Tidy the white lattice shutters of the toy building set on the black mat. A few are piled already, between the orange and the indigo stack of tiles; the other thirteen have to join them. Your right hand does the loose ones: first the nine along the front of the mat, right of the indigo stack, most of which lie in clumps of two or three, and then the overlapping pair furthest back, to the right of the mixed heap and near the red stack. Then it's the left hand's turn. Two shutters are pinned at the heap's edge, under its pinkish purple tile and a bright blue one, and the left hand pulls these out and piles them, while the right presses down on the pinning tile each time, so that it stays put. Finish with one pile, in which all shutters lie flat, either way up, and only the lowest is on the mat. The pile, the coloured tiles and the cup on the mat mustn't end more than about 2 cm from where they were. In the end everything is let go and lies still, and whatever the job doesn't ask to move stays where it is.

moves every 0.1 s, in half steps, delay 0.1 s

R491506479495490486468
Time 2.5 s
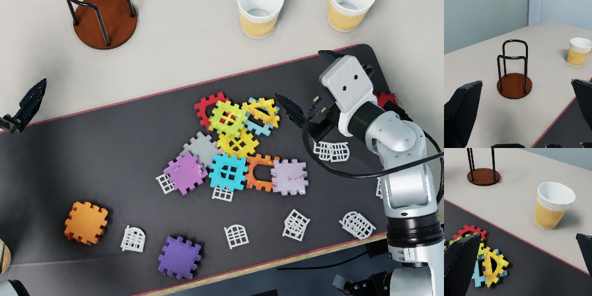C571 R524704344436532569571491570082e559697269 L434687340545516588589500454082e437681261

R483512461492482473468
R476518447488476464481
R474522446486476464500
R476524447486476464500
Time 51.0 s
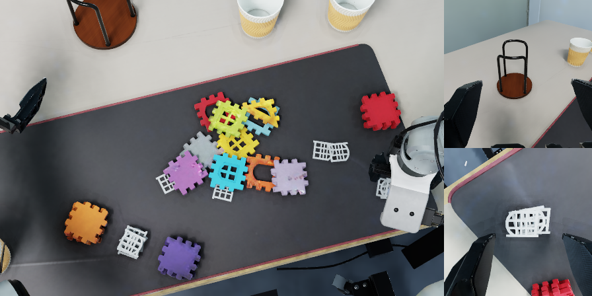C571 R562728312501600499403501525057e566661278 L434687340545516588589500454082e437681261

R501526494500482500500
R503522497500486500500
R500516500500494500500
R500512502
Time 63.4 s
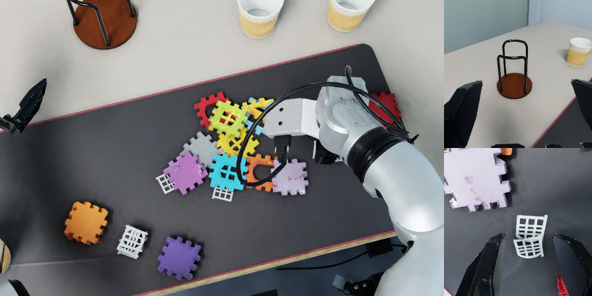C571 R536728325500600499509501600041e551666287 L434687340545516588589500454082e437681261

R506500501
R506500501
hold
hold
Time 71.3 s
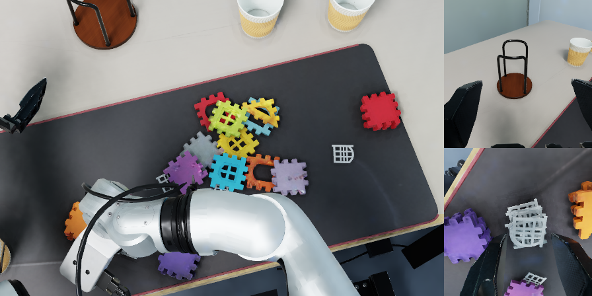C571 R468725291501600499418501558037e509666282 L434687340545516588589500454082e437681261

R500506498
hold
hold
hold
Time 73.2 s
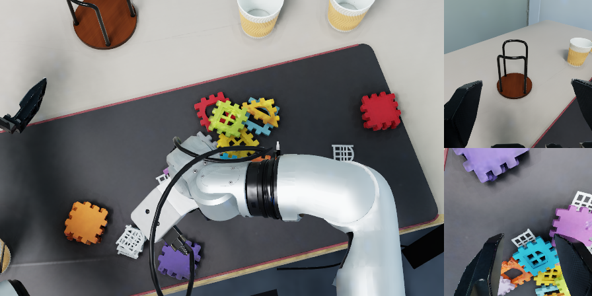C571 R494722303501600501435500576043e533661290 L434687340545516588589500454082e437681261

R571500528498526501500
R547500518498516501500
R546502515498516501500
R554502521498518501500
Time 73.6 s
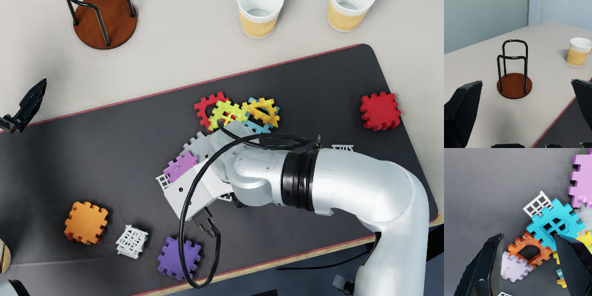C571 R504722308502600500446500584043e541661289 L434687340545516588589500454082e437681261

R569502529498524501500
R547500520498516501500
R549500520500518502500
R558500524500520502500
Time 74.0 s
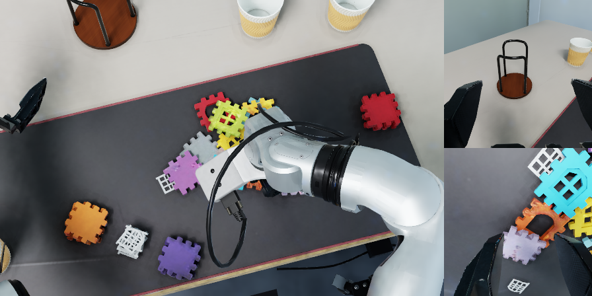C571 R515723312502600500456501590043e548661288 L434687340545516588589500454082e437681261

R571502532500526502500
R548500524500518502500
R550500524500518502500
R557502526500520502500
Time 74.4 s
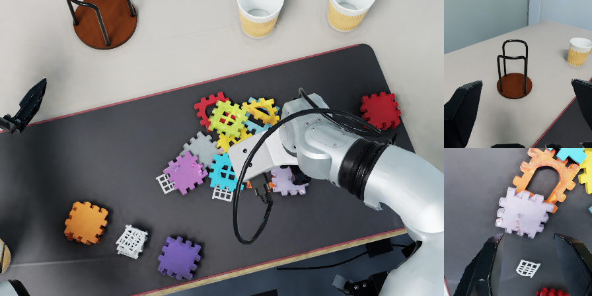C571 R526723317501600500469501595043e553661286 L434687340545516588589500454082e437681261

R565502530500524502500
R542500521500516502500
R535504519500510502500
R531510516500508502500
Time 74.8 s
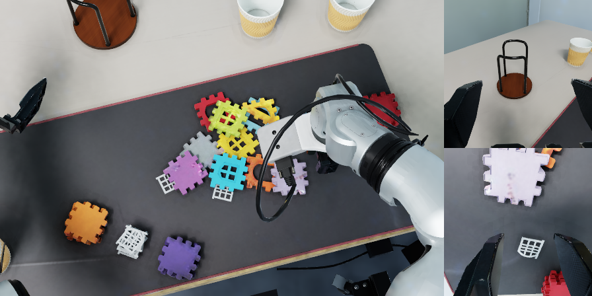C571 R535724321501600499480501598043e556662285 L434687340545516588589500454082e437681261

R533510516500508500500
R527508515502506500500
R524506512
R518506509
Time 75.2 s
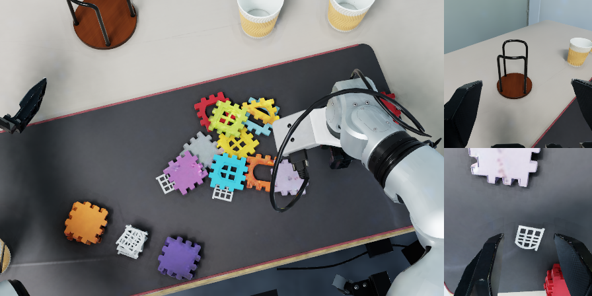C571 R540726323501600498483502599043e556664285 L434687340545516588589500454082e437681261

R517506508
R515506508
R514508510
R512506509
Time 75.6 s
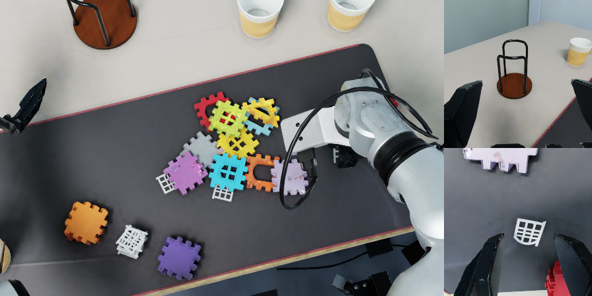C571 R543728324501600499483502599043e556665284 L434687340545516588589500454082e437681261

R507504506
R503500503
hold
hold
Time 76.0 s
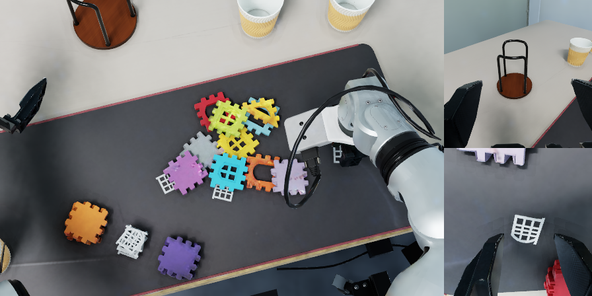C571 R544729324501600499483501599043e556666285 L434687340545516588589500454082e437681261

R504508499500516500496
R506518499500530500500
R504522499500532502500
R500520500501528504500
R500514502501516502500
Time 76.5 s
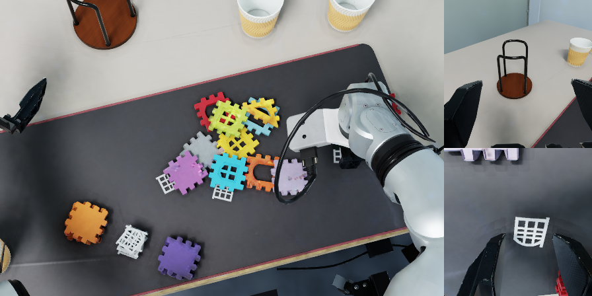C571 R545732324502600499497501600040e556667285 L434687340545516588589500454082e437681261

R498510501501508502500
R498506501500504502495
R496506499500504502495
R499504498498502501492
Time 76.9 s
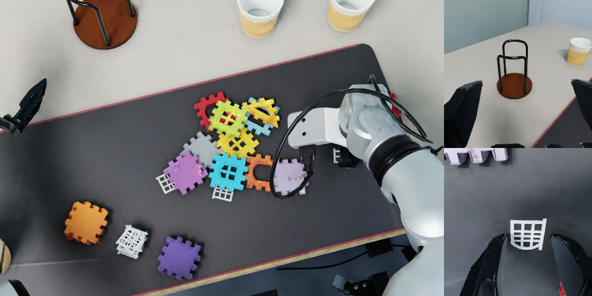C571 R545733325502600500500500600036e555668285 L434687340545516588589500454082e437681261

R497504495498502501492
R498504493497502503492
R498506493498502501492
R498504493498500501492
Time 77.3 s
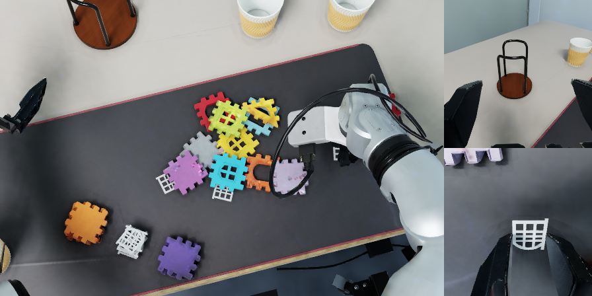C571 R545733325502600501501499600027e555668285 L434687340545516588589500454082e437681261

R499504494498500501492
R498504493498500501495
R499504496498502501506
R501496496
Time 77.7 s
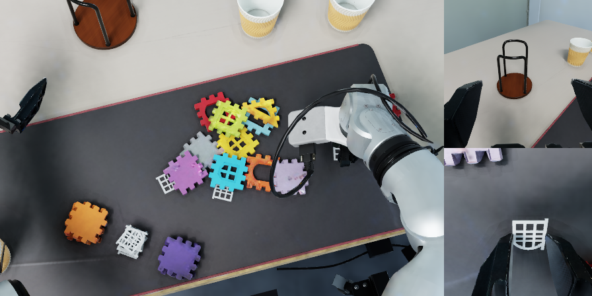C571 R545733325501600501501499600027e555668285 L434687340545516588589500454082e437681261

R499488496
R498468493
R498446500
R499454506
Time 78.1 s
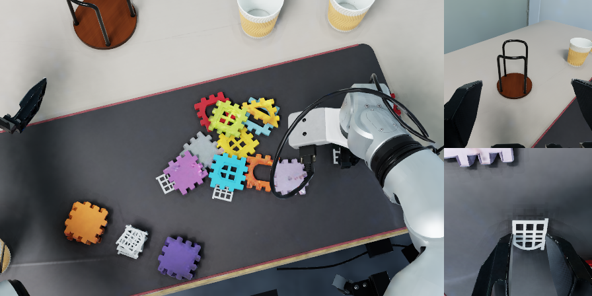C571 R545729324501600498501502600027e556667285 L434687340545516588589500454082e437681261

R499478504
R501492504
R501490506
R501490506
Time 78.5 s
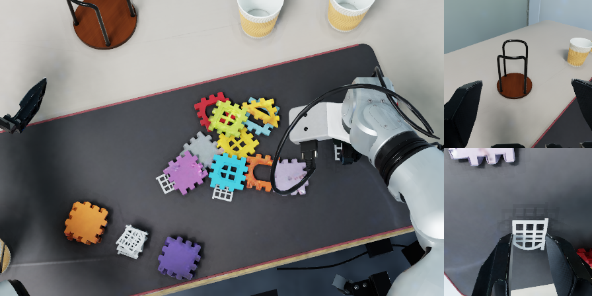C571 R545727324501600498501502600027e557665284 L434687340545516588589500454082e437681261

R501490506
R501492506
R501496504
hold
hold
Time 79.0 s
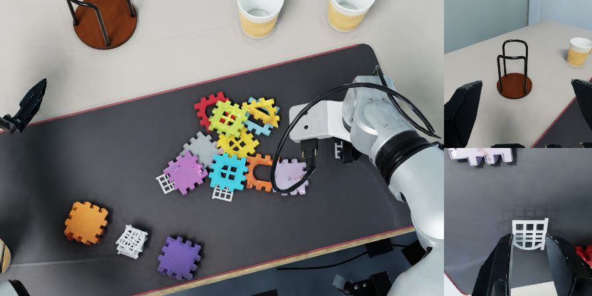C571 R545726324501600499502501600027e557664284 L434687340545516588589500454082e437681261

R481494493502492500500
R463490485500484500500
R441488473500472500500
R429490468500466498500
R439492471500470498500
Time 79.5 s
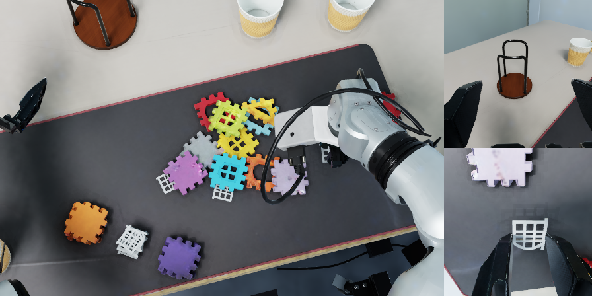C571 R536724321500600499488501599027e556662285 L434687340545516588589500454082e437681261

R439494471500470498500
R433494469500466500500
R437496472500468500500
R435496472500466498500
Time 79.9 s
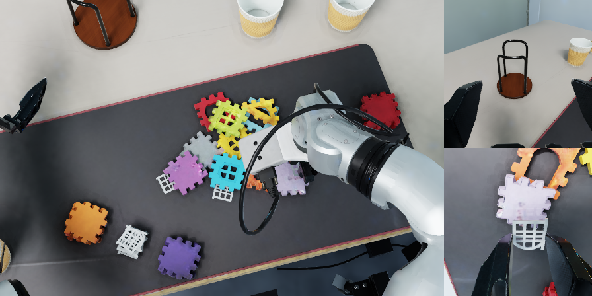C571 R526723316500600498473502596027e553661286 L434687340545516588589500454082e437681261

R431496471502466499500
R439496473502468500500
R439496471500468500500
R430494473502466500500
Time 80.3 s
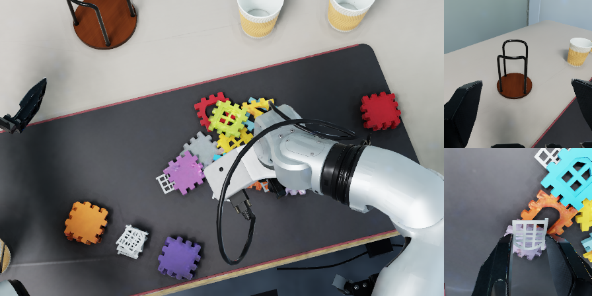C571 R516722311501600498455502589027e548660288 L434687340545516588589500454082e437681261

R434494474502468500500
R434494474501468502500
R429492470501466502500
R432492473501468502500
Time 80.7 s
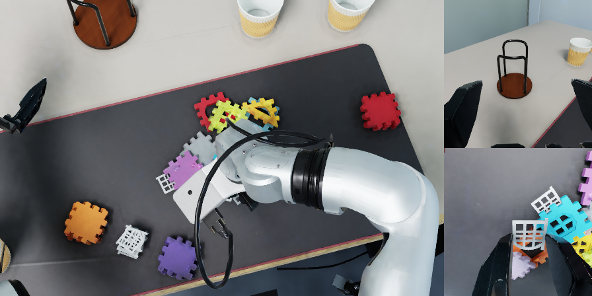C571 R502722305501600498436502577027e540660289 L434687340545516588589500454082e437681261

R434492476501470502500e456510504
R430494475501468502500e451512500
R436494476501470502500
R438494475501470502500
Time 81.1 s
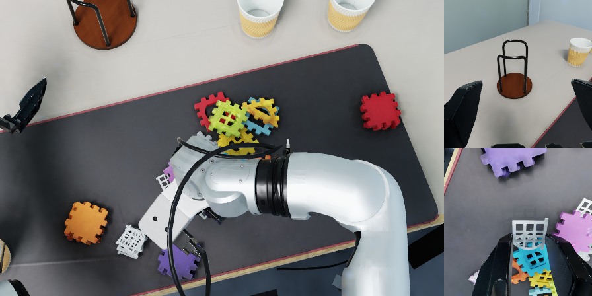C571 R491721301502600499423502563027e531661289 L434687340545516588589500454082e437681261

R430492475501468502500
R443492480501474502500
R447492483501478502500
R444492478501476502500
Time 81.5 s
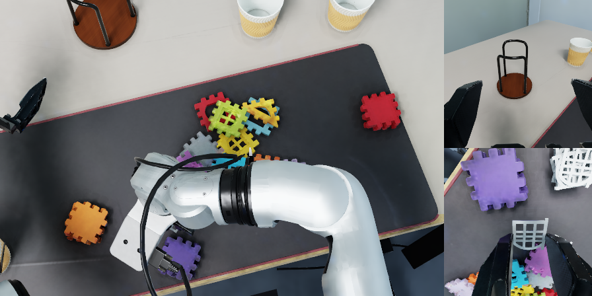C571 R482720297502600499414502551027e523662288 L434687340545516588589500454082e437681261

R453496480500480502500
R460494488500490502500
R460494486
R463494485
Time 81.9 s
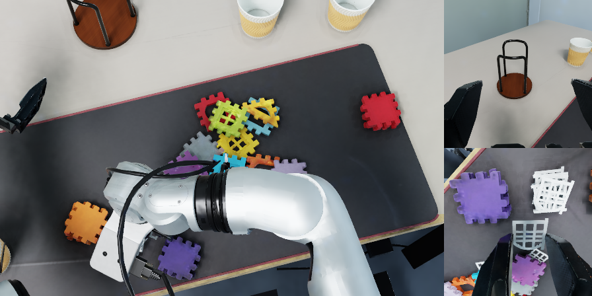C571 R474720294502600499410502543027e517662286 L434687340545516588589500454082e437681261

R471502491
R476510490
R478514490
R487516495e485502492
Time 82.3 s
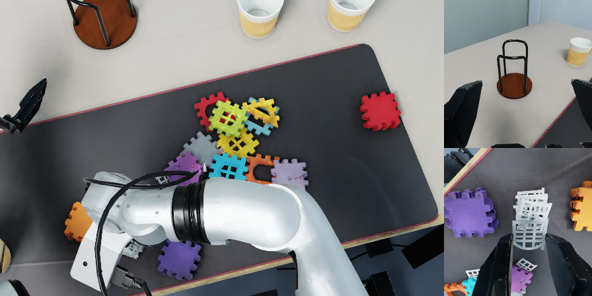C571 R469720292501600500409501542027e512663284 L434687340545516588589500454082e437681261

R493520496e489502493
R497520495
R498518493
R497516495
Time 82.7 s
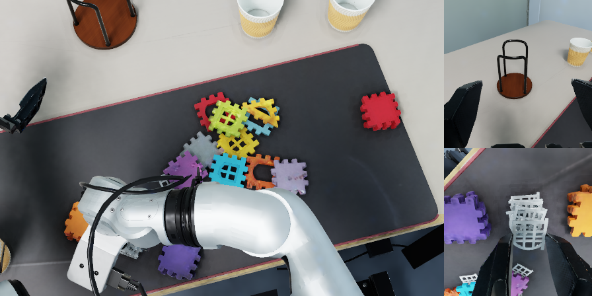C571 R468723292501600501409500542027e510663283 L434687340545516588589500454082e437681261

R499518494
R499514494498498500514
R499510494498498500511
R499508494498498500506
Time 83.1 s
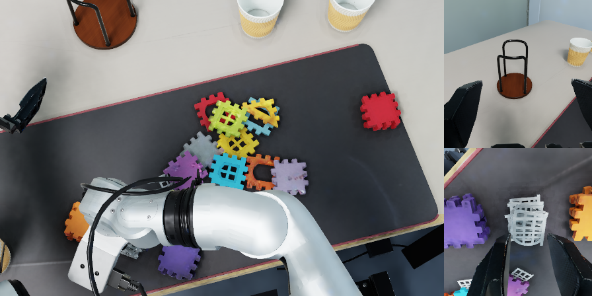C571 R468724292501600501409501542037e510664283 L434687340545516588589500454082e437681261

R499506494
R499506494
R499506494
R499504496
hold
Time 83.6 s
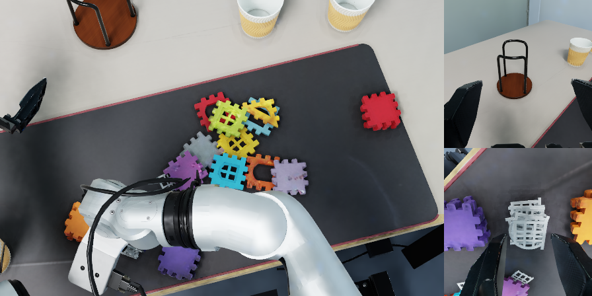C571 R468725292501600500409501542037e510665283 L434687340545516588589500454082e437681261

hold
hold
R500488500 L517512490495506505462
R500476500 L536526478487510511462
R506470508493512511495 L548532473484514517476
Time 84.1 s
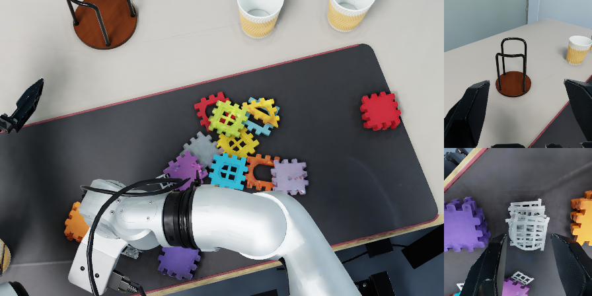C571 R468724292501600501409501542037e511664283 L436690339547521586588500452050e437683259

R511468515485522519495 L550526473484516517494
R518480521479528526492 L547526474484516517500
R516492518477528527492 L544532472483516519500
R516498518477528527492 L544534472483516519500
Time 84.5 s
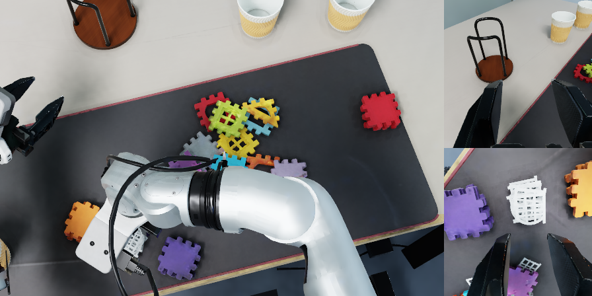C571 R472721297489599492418495557028e519664287 L445695334552534578582503443045e437687256

R513496522478528530492 L544534472483516519500
R511494521478526530492 L544534472482514516500
R511492523478526530492 L542536469482514516500
R511490523478526530492 L541536469481514518500
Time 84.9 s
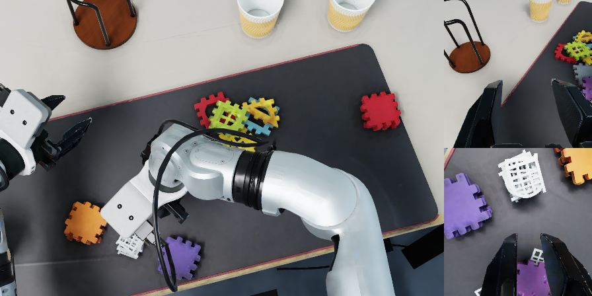C571 R476722301474595484429492570018e528667289 L452700330556545570576505436045e437688254

R512490528478528532492 L538536470481514518500
R511490530478530532494 L538536470481514518500
R511488530480530532500 L538538470481514518500
R511486531480530530500 L538538470481514518500
